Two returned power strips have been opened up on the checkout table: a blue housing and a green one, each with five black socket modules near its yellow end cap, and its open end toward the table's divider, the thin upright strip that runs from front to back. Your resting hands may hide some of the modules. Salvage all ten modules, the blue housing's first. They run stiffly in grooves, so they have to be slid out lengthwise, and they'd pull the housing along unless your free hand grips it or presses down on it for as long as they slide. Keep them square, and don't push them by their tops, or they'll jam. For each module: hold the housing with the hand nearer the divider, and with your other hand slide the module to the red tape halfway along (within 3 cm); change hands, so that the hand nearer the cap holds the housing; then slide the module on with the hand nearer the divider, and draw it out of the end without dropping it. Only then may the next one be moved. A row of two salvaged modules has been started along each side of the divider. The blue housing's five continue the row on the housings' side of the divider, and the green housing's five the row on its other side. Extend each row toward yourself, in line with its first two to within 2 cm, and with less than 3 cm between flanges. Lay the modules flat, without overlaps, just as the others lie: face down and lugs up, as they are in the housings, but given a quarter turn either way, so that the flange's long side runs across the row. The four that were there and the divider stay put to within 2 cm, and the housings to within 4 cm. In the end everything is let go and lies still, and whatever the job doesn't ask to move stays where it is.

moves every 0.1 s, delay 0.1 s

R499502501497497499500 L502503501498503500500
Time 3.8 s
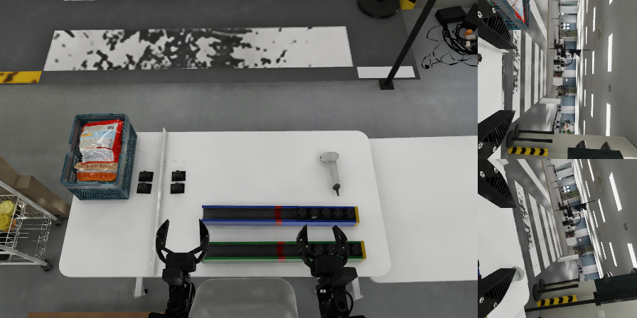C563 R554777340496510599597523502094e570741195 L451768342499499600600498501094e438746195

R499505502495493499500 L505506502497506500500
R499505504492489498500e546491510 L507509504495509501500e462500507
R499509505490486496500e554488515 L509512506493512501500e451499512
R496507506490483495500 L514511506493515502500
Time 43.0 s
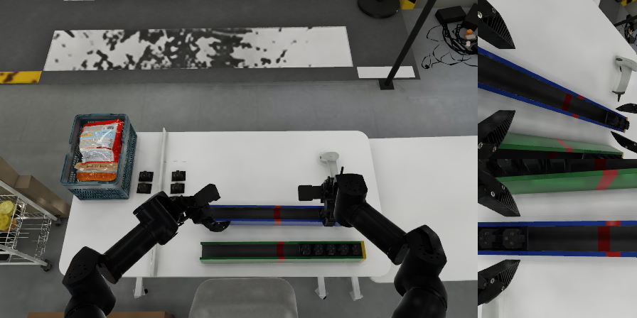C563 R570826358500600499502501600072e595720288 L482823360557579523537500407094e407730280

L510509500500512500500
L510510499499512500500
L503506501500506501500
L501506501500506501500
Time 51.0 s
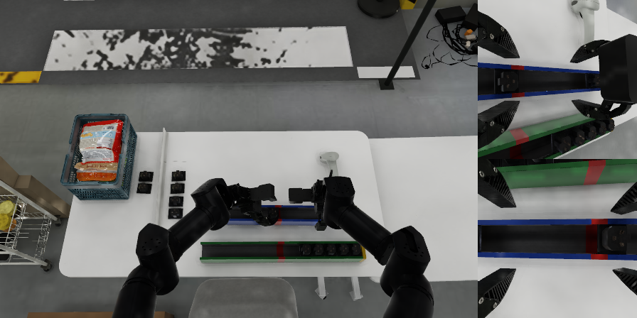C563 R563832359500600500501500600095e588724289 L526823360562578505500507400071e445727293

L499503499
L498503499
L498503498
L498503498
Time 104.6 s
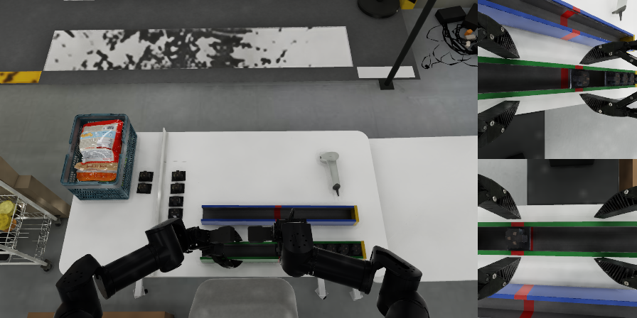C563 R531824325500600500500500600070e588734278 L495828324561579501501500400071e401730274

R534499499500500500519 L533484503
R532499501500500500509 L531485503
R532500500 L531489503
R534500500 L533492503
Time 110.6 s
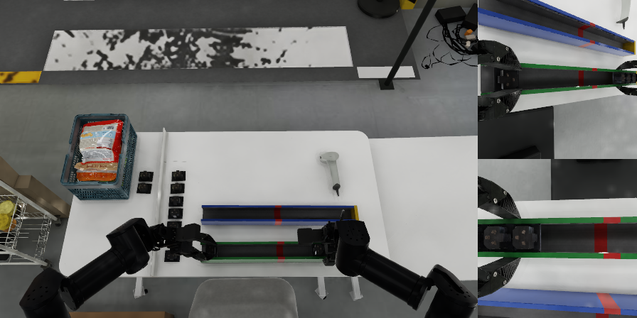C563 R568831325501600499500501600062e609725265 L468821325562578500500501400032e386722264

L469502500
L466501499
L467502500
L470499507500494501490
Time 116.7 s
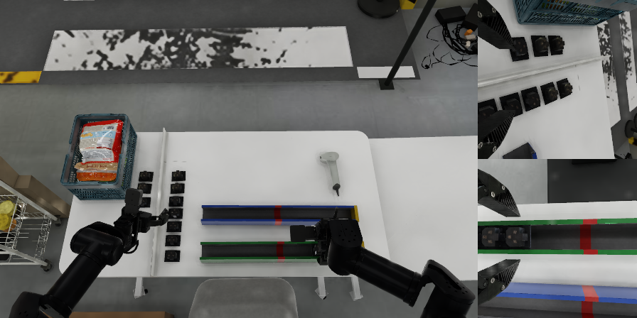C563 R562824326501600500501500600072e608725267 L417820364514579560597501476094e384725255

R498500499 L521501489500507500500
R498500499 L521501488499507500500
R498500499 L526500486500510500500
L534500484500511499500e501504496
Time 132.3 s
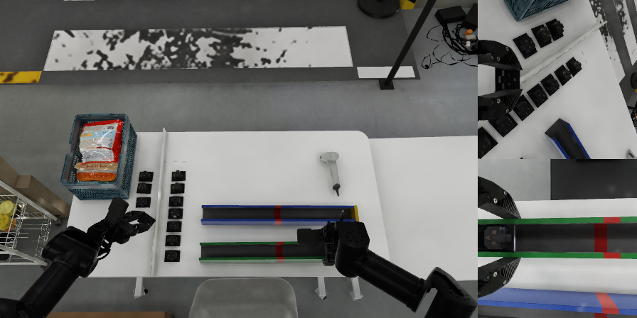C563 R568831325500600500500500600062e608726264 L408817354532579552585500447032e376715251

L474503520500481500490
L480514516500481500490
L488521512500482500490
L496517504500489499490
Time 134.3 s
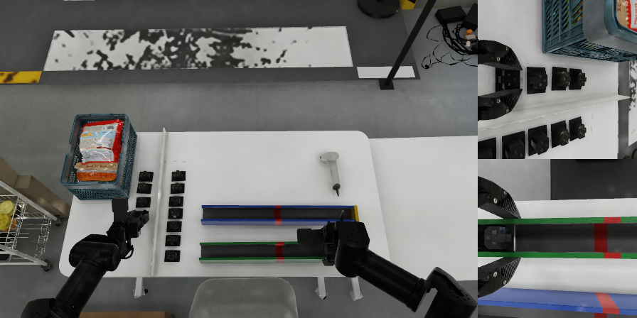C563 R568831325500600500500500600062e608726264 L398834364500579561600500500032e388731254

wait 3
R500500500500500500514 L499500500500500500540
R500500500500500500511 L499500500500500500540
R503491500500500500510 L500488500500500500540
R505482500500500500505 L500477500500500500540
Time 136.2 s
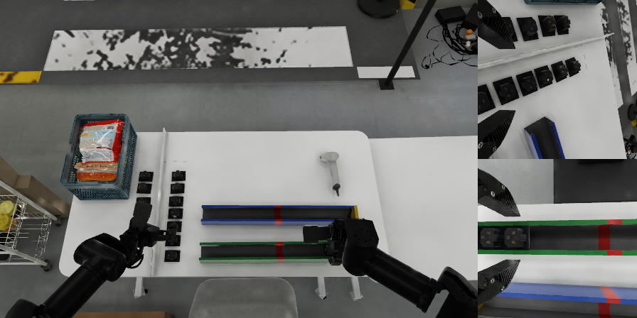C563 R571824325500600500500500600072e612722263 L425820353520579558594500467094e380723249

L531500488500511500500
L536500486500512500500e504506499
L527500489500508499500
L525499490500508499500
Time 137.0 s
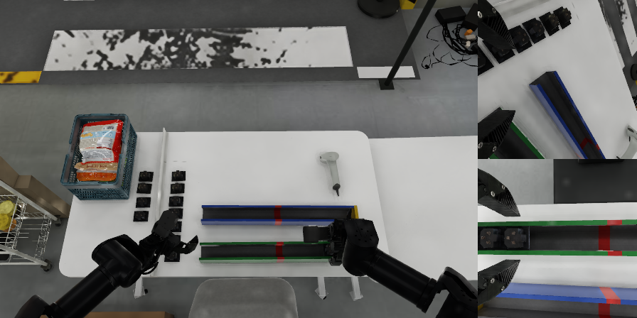C563 R571824325500600500500500600072e612722263 L448821344535579550581501442094e382725250

L530499489500511500500
L538498487500512500500
L524500490500508500500
L524499490500509499500
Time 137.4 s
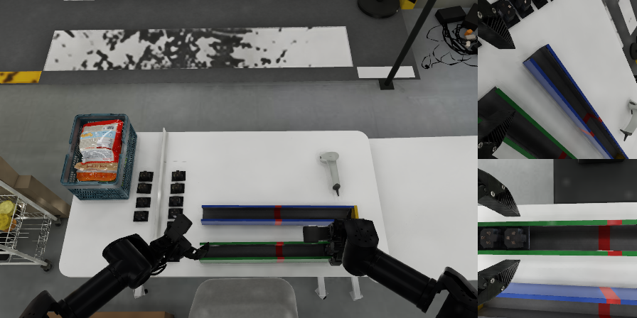C563 R571824325500600500500500600072e612722263 L459821339542579545572501431094e384727252

L529500488500512500500
L533499488500513500500
L533500487500514499500
L533502487500516500500
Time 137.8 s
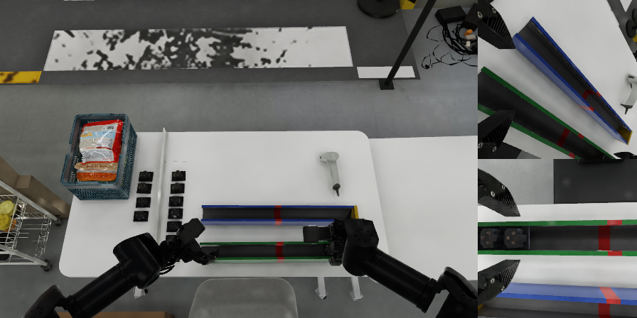C563 R571824325500600500500500600072e612722263 L470821334549579537560501420094e387729255

L524503490500512500500
L522505491500512500500
L522508490500515500500
L519505493500511500500
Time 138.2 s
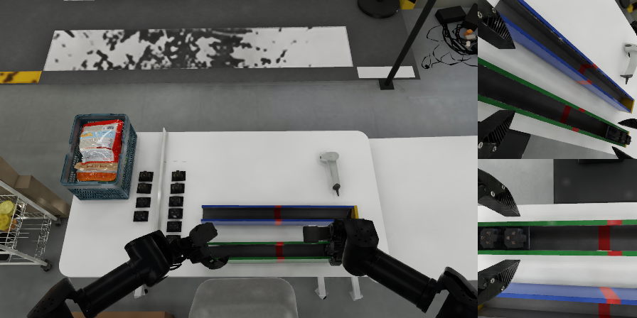C563 R571824325500600500500500600072e612722263 L481823330555579527543501410094e390730260

L513507495500510500500e510505507
L514508494500513500500e511505508
L513507494499511500500
L506504498500506500500
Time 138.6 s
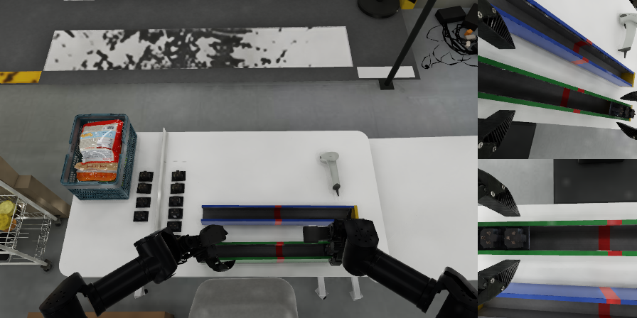C563 R571824325500600500500500600072e612722263 L488825327559579516526500404094e394732263

L505503499500507500500
L506504496500509500500
L507503498500509500500
L505504497500509500500
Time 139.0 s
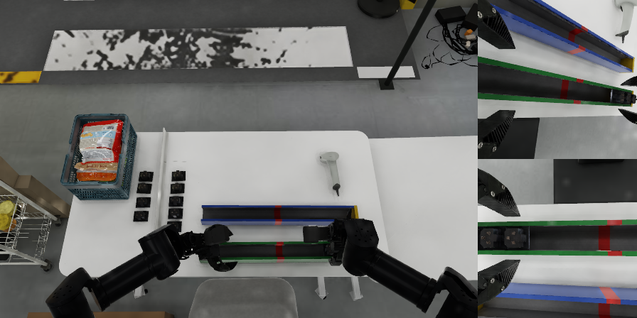C563 R571824325500600500500500600072e612722263 L490827326561579510515500401094e397732266

L503502500500505500500
L503503499500505501500
L506503497500508500500
L506502498500508500500
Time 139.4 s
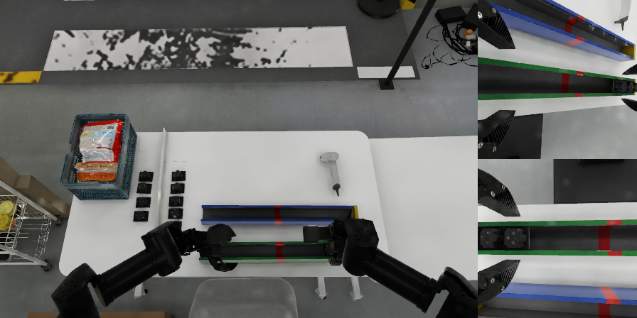C563 R571824325500600500500500600072e612722263 L492828325561579504506500400094e399732269

L501502500500503500500
hold
hold
hold
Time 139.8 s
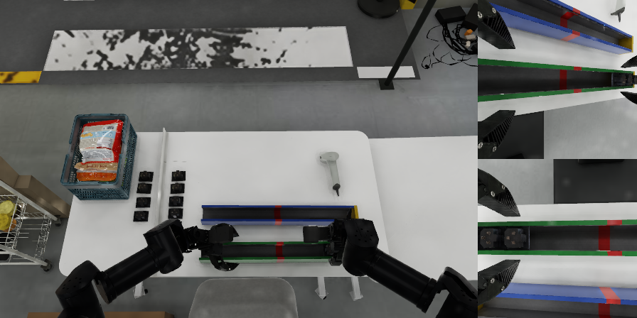C563 R571824325500600500500500600072e612722263 L493828325562579501501500400094e400733271

R499500500500500500460 L498500499500500500460
R499500500500500500460 L497500499500500500460
R499500500500500500460 L498500499500500500460
R499500500500500500460 L500500499500500500460
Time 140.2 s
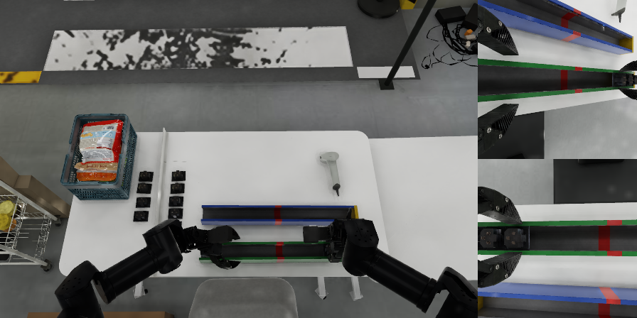C563 R571824325500600500500500600043e612722263 L493828325562579501501500400071e400732270

R499500500500500500464 L500500499500500500460
R499500500500500500469 L500500499500500500460
R490500500500500500469 L500500499500500500460
R481500500500499500469
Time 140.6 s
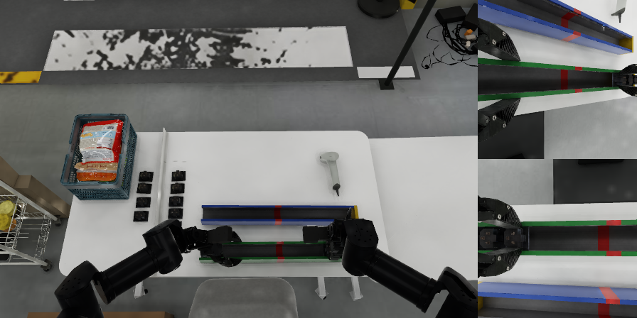C563 R571824325501600500500500600032e612722263 L493828325562579501501500400062e400732270

R469500500
R465499500
R472499499
R473500500
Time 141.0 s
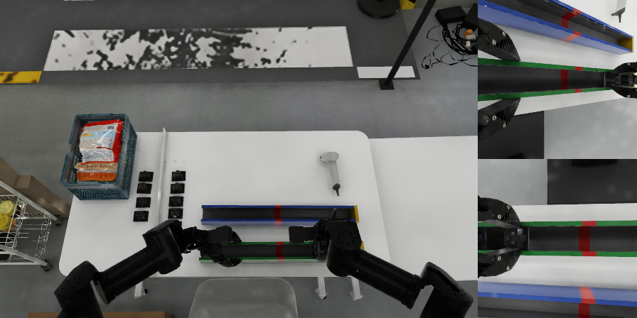C563 R559824325500600500499500600032e606727267 L492828325562579501501500400062e400732270

R470500501
R473500500
R476500501
R472500501
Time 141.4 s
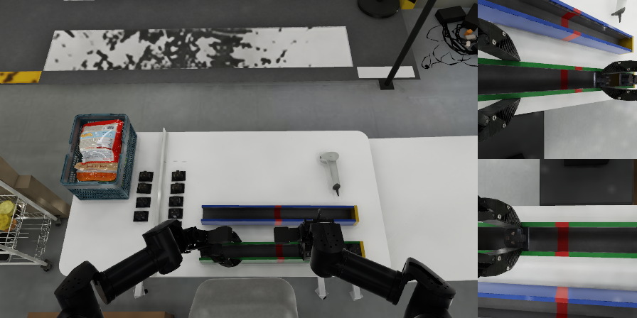C563 R548824325500600500499500600032e600730270 L493828325562579501501500400062e400732270

R474500501
R479501500
R482500501
R480500500
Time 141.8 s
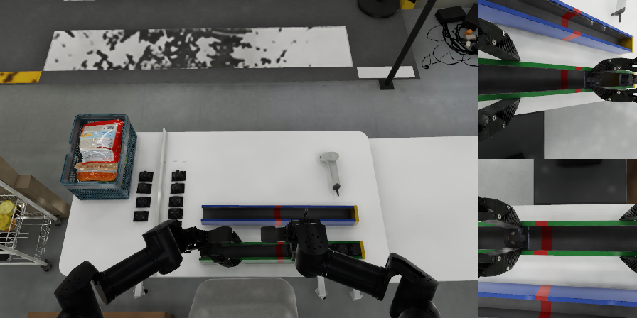C563 R538824325500600500499500600032e594733274 L492828325562579501501500400062e400732270

R490501501
R492501501
R492500501
R491500500
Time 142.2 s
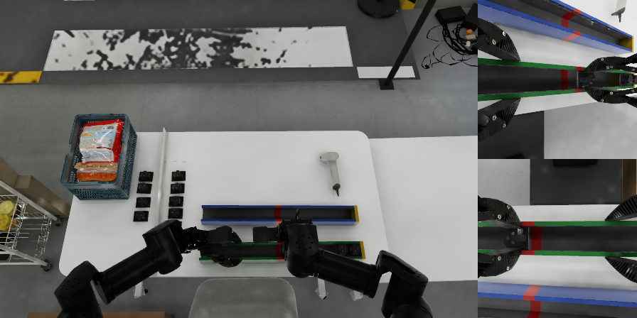C563 R533824325500600500499500600032e590735276 L492828324562579501501500400062e400732270

R493500500
R495500501
R494501501
R494500501
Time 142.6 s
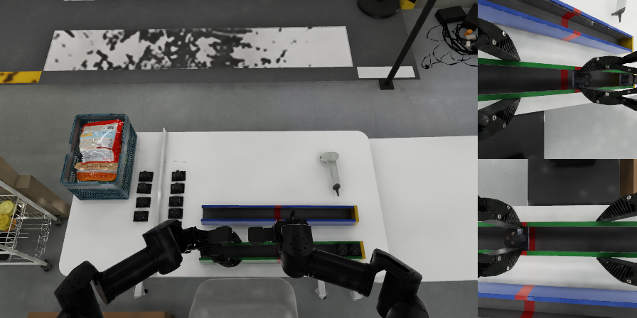C563 R530824325500600500499500600032e587736277 L492828324562579501501500400062e400732270

R494500500
R497500501e496504497
R500501501e498504497
hold
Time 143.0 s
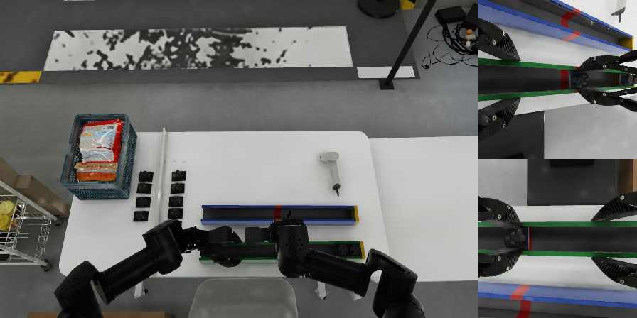C563 R528824325500600500499500600032e585736278 L492828324562579501501500400062e400732270

hold
hold
R501500501500501500540 L500499500500500500514
R501500500500501500540 L500499500500500500510
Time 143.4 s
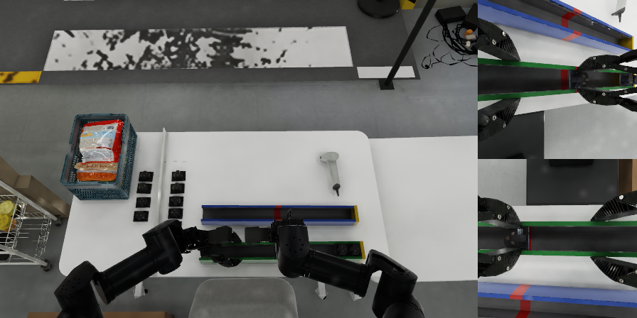C563 R527824325500600500499500600033e585737277 L493828324562579501501500400063e400732270

R512500500500500500540 L509494500500500500508
R523500500500500500540 L517489501
R533500501500501500529 L529485502
R534499500500500500519 L533485503
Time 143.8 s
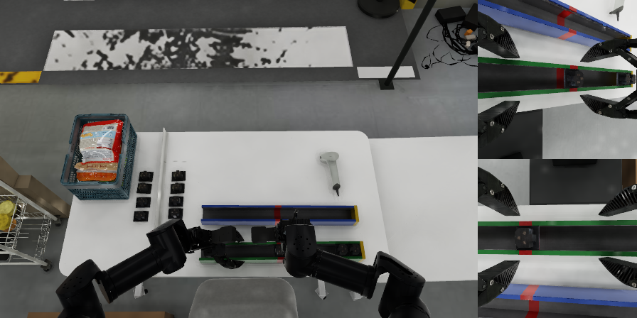C563 R534824325500600500499500600080e590735275 L497826324561579501502500400071e401733271

R532499501500500500509 L530487503
R531499500 L530490503
R534499500 L532493503
R525499500 L525495502
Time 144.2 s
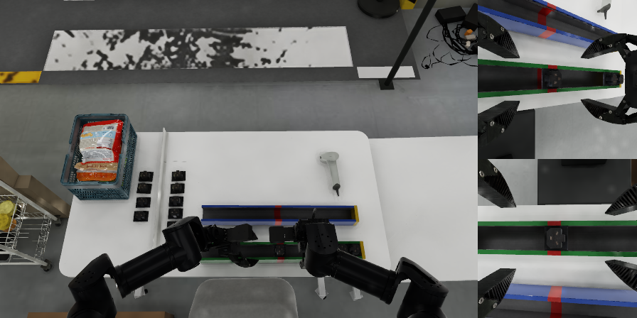C563 R548824325500600499499501600095e599732270 L509822324561579501501500400071e408734275

R523502501 L523498502
R523505500 L523501502
R522504500 L520499501
R516505500 L514501502
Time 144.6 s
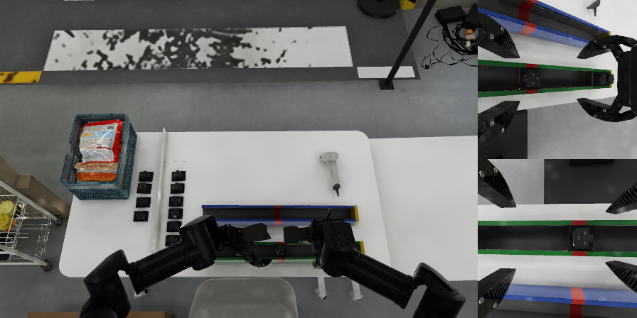C563 R557825325500600500499500600095e605729266 L519821324562578501501500400071e415736277

R514507500 L513501503
R516507500 L515500501
R509504500 L507500502
R506503500 L506500502
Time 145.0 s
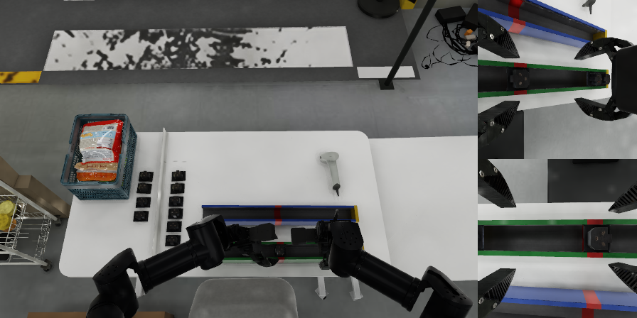C563 R563828325500600500499500600095e607727264 L525821324562578501501500400071e419737279

R506504500 L507500502
R508504500 L508500501
R508504500 L506501502
R505503500 L504500502
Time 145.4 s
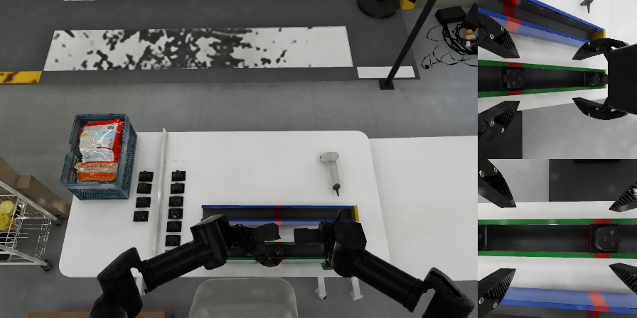C563 R565829325500600500499500600095e607727264 L527822324562579501501500400071e421738279

R505503500 L504499502
R505503501 L506500502
R505503501 L506500501
R503501500 L502500501
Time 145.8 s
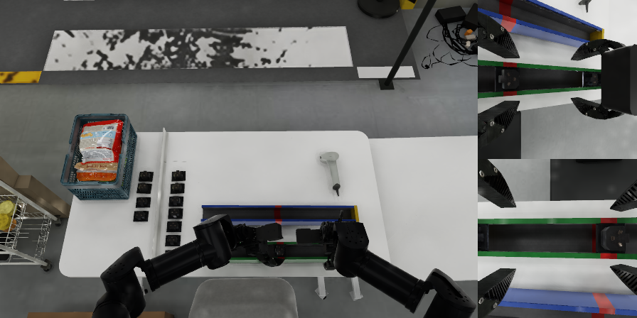C563 R567831325500600500499500600095e608727263 L529821324562579501501500400071e423738279

hold
hold
hold
hold
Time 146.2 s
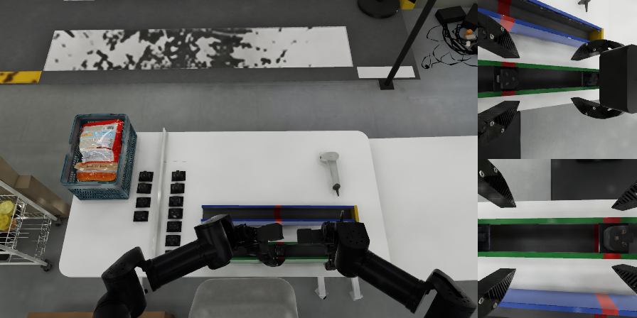C563 R567831325500600500499500600095e608727263 L530822324562579501501500400071e424738280

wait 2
R500500500500500500460 L500500500500500500460
R500500500500500500460 L499501500500500500460
R500500500500500500460 L499501500500500500460
R500500500500500500460 L500500500500500500460
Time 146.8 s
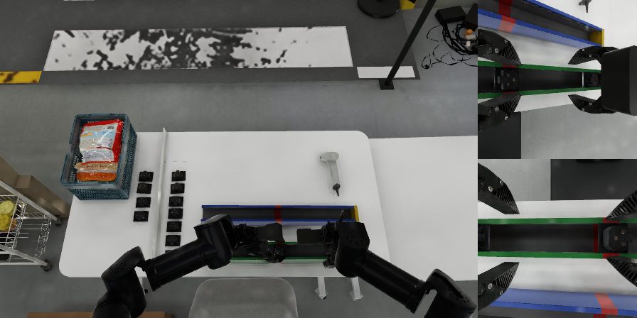C563 R567831325500600500499500600071e608727263 L529822325562579501501500400042e424738280

R500500500500500500460 L500500500500500500464
R500500500500500500460 L500500500500500500468
R500500500500500500460 L489500500500500500469
L478500500500500500469
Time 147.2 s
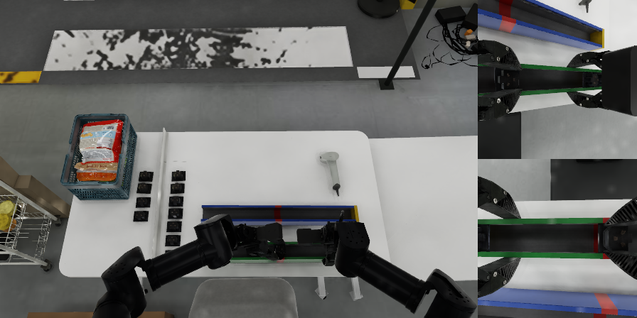C563 R567831325500600500499500600062e608727263 L529822325562579501501500400032e422738279

L467501500
L464501499
L471501499
L471501499
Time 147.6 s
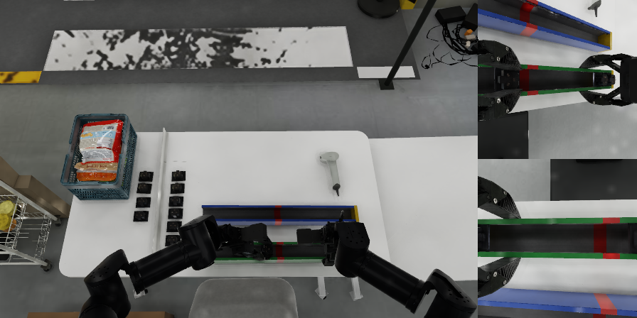C563 R567831325500600500499500600062e608727263 L517822325562579501501501400032e413736277

L466500499
L469501500
L471500499
L467500499
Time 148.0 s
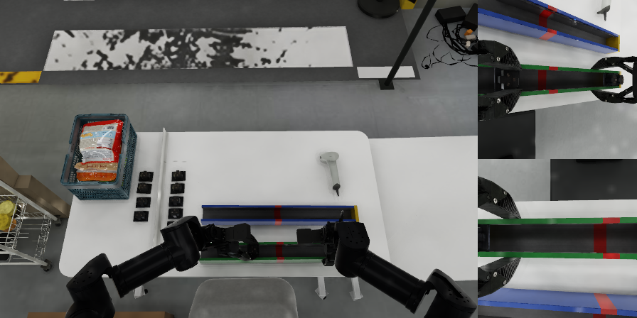C563 R567831325500600500499500600062e608727263 L505822325562579501501501400032e405733274

L469501500
L470501499
L466500499
L469501500
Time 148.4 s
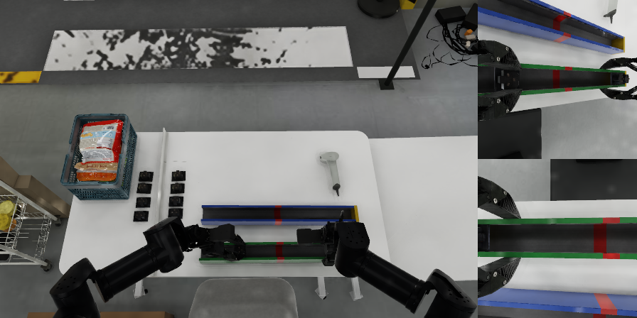C563 R567831325500600500499500600062e608727263 L493822324562579501501501400032e397730270

L470501500
L466501499
L468501501e488496488
L469501500e489496488
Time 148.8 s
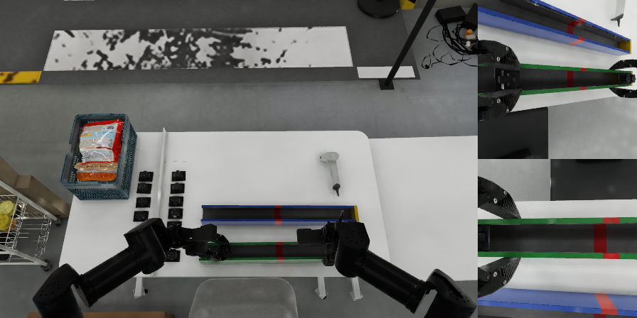C563 R567831325500600500499500600062e608727263 L480822324562579501501501400032e391726267

L466501499
L467501501
L468501501
L466501499
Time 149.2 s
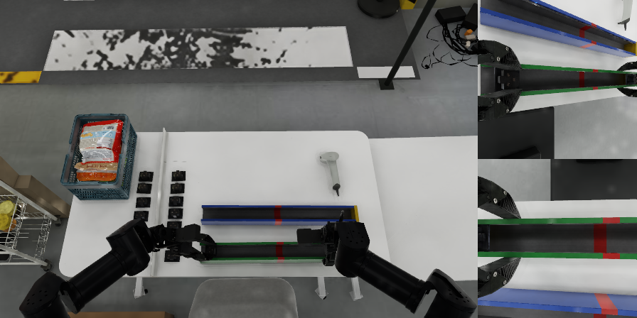C563 R567831325500600500499500600062e608727263 L468822324562579501501501400032e386724263

L468501501
L468501500
L465501500
L468501501
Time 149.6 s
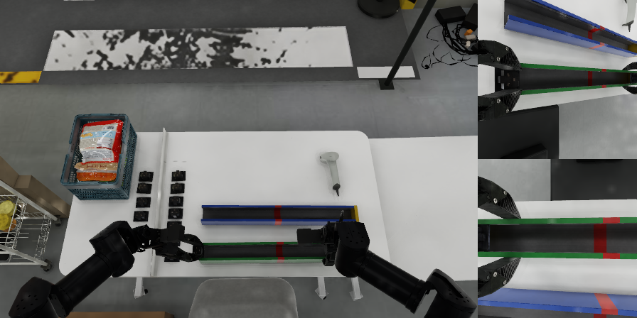C563 R567831325500600500499500600062e608727263 L456822324562579501501500400032e383721260

L472497506500495501490
L473492509500491500490
L470491512500485500490
L473491511500482500490
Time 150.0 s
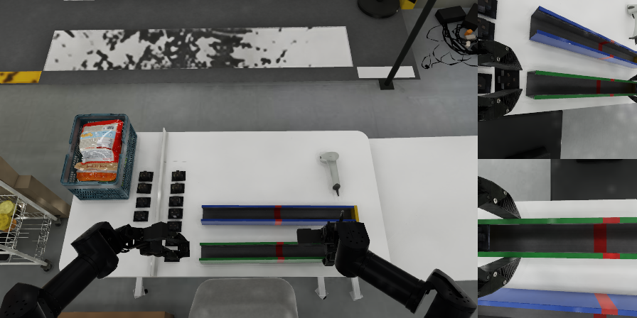C563 R567831325500600500499500600062e608727263 L444820327561579507511500401032e379717257

L474493510500482500490
L474494511500482500490
L473497511499481500490
L473498511500481500490
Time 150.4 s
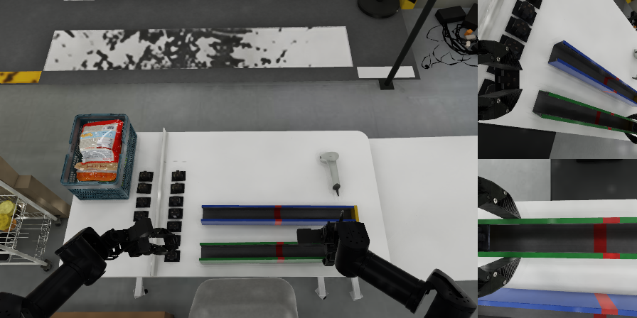C563 R567831325500600500499500600062e608727263 L433817333557579524538500407032e375713252

L473499511500482500490e495496487
L472500510499482500490e496497488
L473499511500481500490
L472499511500481501490
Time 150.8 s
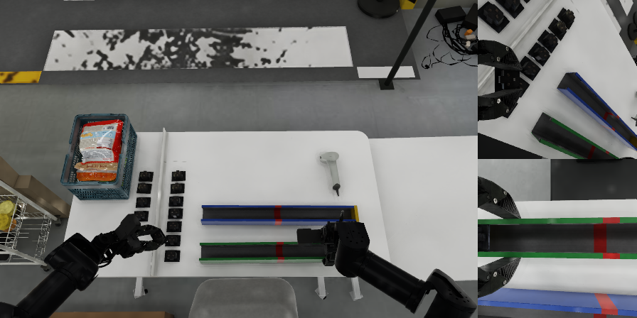C563 R567831325500600500499500600062e608727263 L421817338548579538562500422032e373711247

L473500511500482500490
L473500511500482500490
L471500511500481500490
L472499511500482500490
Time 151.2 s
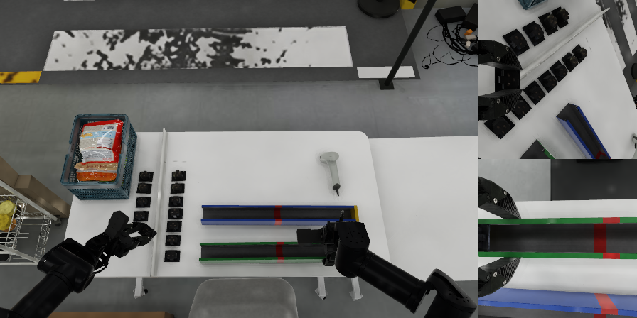C563 R567831325500600500499500600062e608727263 L410817343536579550581500442032e372709245

L472503511499482500490
L472506512499481501490
L482515510500481500490
L492522507500483499490
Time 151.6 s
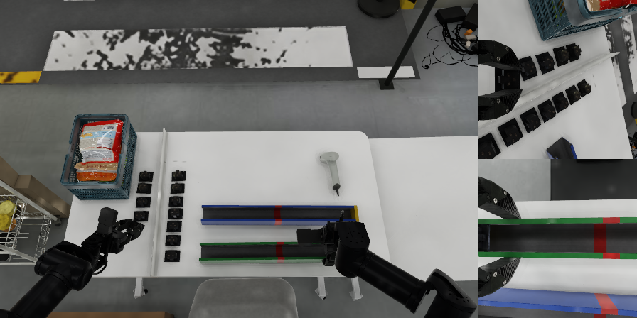C563 R567831325500600500499500600062e608727263 L399819348520579558594501467032e373711245

L498517501500490499490
L499513502500490500490
L497514503500487500490
L503515501500489499490
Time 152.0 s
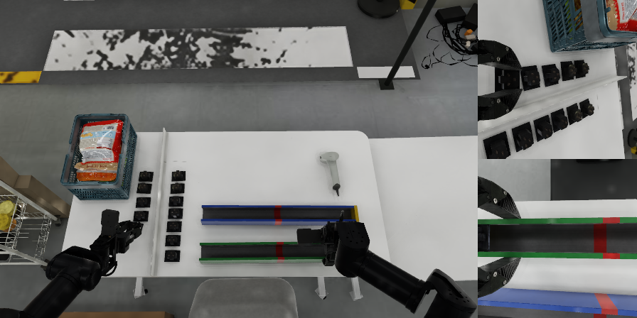C563 R567831325500600500499500600062e608727263 L397826350509579561599501485032e376717246

L500508501500494500490
L500506501500495500490
L499507502500494500490
L502508501500495499490
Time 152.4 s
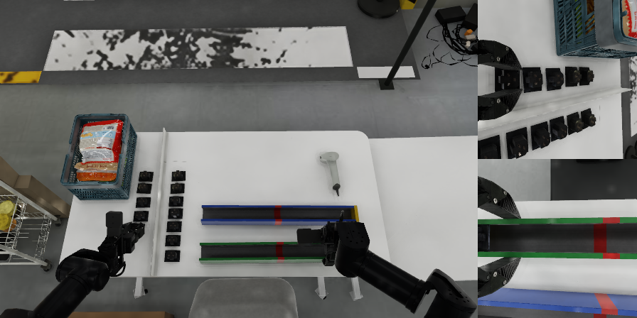C563 R567831325500600500499500600062e608727263 L397830350502579561600501495032e378721246

L500507501501495499490
L499504501501496500490e505508497
L500505500
L500506501
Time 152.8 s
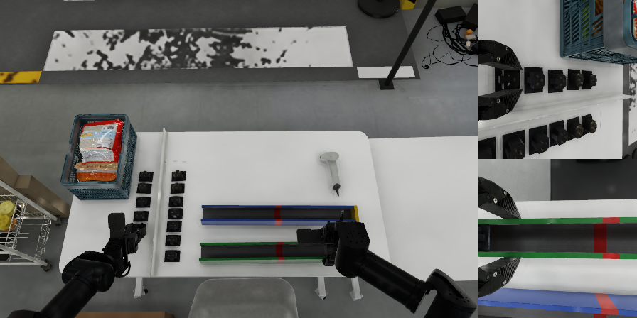C563 R567831325500600500499500600062e608727263 L397833350499579562600501501032e380724246

L500506500
L500502501
hold
hold
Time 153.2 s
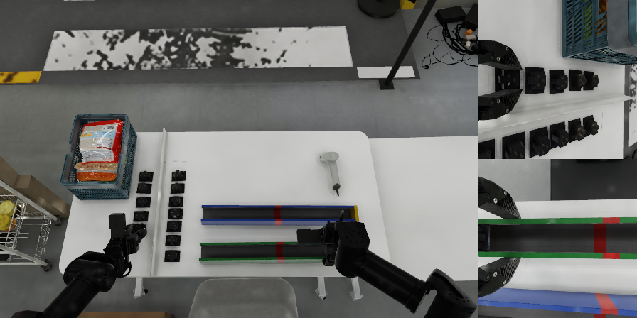C563 R567831325500600500499500600062e608727263 L397834350499579562600501501032e381726246

hold
hold
R500500500500500500514 L501500500500500500540
R500499500500500500511 L500499500500500500540
R508492500500500500509 L500489500500500500540
